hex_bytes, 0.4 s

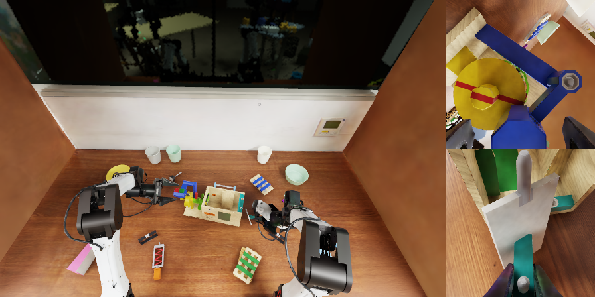R 163 826 373, -63 71 30, 37 -7 93, 12. L -190 783 471, 94 30 15, 12 -71 69, 62. Camera 886, 2 73 69, 100 -3 0

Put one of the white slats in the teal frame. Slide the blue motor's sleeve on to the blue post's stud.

8507D58027747D281CFEC79E8536A984B83A84F558
